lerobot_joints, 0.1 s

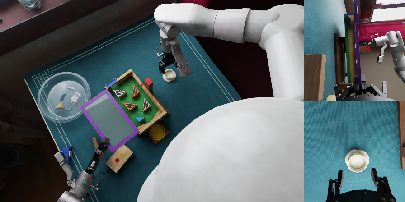R joints 72 35 -99 -69 -17 -53 68, 411 -209 64, -21 1 -98, 2 100 0, 58. L joints 16 50 36 -77 -100 23 -57, 271 175 76, 53 -85 -3, 0 -3 100, 5. Camera 124 56 916, 22 -14 -97, -52 -86 0
{"right_j1.pos": 71.9, "right_j2.pos": 34.6, "right_j3.pos": -98.7, "right_j4.pos": -68.5, "right_j5.pos": -17.4, "right_j6.pos": -53.0, "right_j7.pos": 67.6, "right_grip.pos": 82, "left_j1.pos": 16.2, "left_j2.pos": 50.2, "left_j3.pos": 36.4, "left_j4.pos": -77.1, "left_j5.pos": -100.0, "left_j6.pos": 22.8, "left_j7.pos": -57.3, "left_grip.pos": 7}

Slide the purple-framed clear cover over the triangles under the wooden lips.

{"right_j1.pos": 71.9, "right_j2.pos": 34.6, "right_j3.pos": -98.7, "right_j4.pos": -68.5, "right_j5.pos": -17.4, "right_j6.pos": -53.0, "right_j7.pos": 67.6, "right_grip.pos": 82, "left_j1.pos": 16.0, "left_j2.pos": 49.6, "left_j3.pos": 36.5, "left_j4.pos": -77.8, "left_j5.pos": -99.9, "left_j6.pos": 22.3, "left_j7.pos": -56.1, "left_grip.pos": 0}
